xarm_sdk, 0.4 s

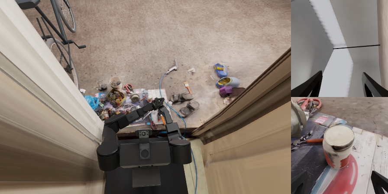R 580 -117 52, 78 44 -44, 49 -87 0, 90. L 463 -175 316, 38 -87 30, 36 -16 -92, 60. Camera -134 7 1438, 49 -3 -87, -5 -100 0
right.set_servo_cartesian([580.3, -116.9, 51.9, 179.6, -63.6, 29.8])
right.set_gripper_position(762)
left.set_servo_cartesian([463.4, -175.3, 316.5, -71.7, 14.9, -151.8])
left.set_gripper_position(506)

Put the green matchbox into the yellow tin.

right.set_servo_cartesian([580.3, -116.7, 51.9, 179.6, -63.6, 29.8])
right.set_gripper_position(765)
left.set_servo_cartesian([493.2, -159.5, 328.8, -66.2, 1.4, -141.2])
left.set_gripper_position(525)
